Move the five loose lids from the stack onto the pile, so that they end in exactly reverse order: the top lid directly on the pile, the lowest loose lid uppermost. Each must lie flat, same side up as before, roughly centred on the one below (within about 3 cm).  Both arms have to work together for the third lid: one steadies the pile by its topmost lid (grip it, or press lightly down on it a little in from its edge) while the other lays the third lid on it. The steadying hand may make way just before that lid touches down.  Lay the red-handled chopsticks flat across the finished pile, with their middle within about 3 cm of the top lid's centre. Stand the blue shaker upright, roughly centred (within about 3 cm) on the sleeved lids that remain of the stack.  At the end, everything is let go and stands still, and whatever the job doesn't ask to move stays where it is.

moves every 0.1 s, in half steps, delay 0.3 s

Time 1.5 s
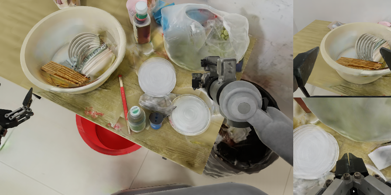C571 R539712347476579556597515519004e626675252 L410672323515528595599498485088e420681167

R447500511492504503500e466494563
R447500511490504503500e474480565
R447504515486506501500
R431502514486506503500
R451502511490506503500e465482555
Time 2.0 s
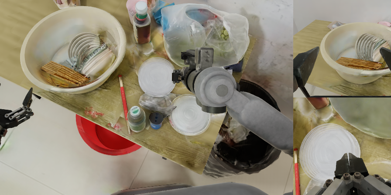C571 R526713349478584549598519511004e615677269 L410672323515528595599498485088e420681167

R461502508492504501500e483466552
R469502509494504501500
R473500509496502500500
R476502502494502501500e491470535
R480502504e499460536
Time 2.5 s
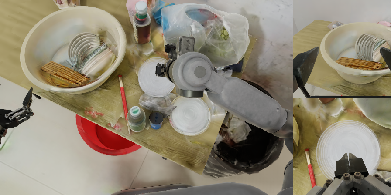C571 R514714351479589541598522504004e606673283 L410672323515528595599498485088e420681167

R489500509498502498500
R488502505
R484502503496502500500e496468526
R484502501e503458530
R497498508
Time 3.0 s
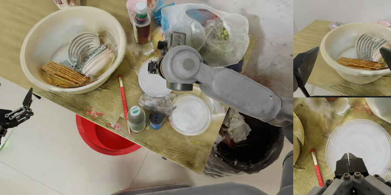C571 R508714352479590538597522501004e603668290 L410672323515528595599498485088e420681167

hold
Re503488506
Re503488506
hold
hold
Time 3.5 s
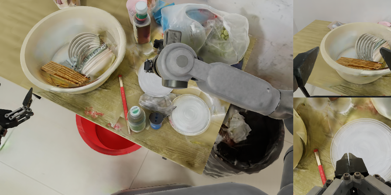C571 R506714352479591537597522500004e603663294 L410672323515528595599498485088e420681167

hold
R487506509497512508500
R476512520496526516500
R468514525496530520500e485498511
R466514525494530521500e487492513
R473512529496532518500
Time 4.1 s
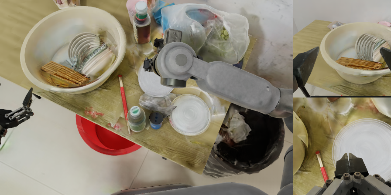C571 R504715354478590537596526493004e602662294 L410672323515528595599498485088e420681167

R468514527496532520500
R468524521496526516500
R470532521497520512500e479506508
R473540515499510508500e485498509
R483546512
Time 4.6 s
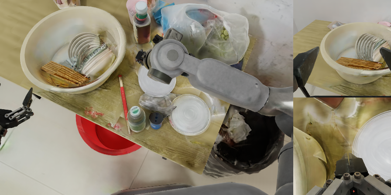C571 R496718360473587541584542466004e598665295 L410672323515528595599498485088e420681167

R490538505
R496528498
R511514491
R523506484
R528500481
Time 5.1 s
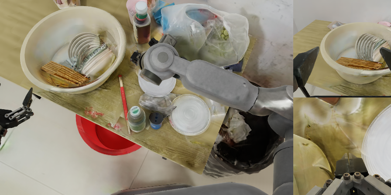C571 R491727364471586542579546460004e595667296 L410672323515528595599498485088e420681167

R528498479e533486493
R528498479e533484493
R530498481
R521488484
R513478487
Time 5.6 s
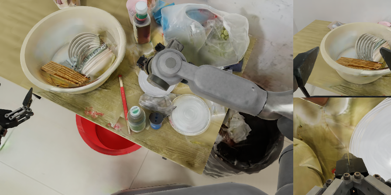C571 R497729360471586542579546459004e600666293 L410672323515528595599498485088e420681167

R517482488
R523490488
R527480483
R522464482e528470499
R525456484503498510524e552470477
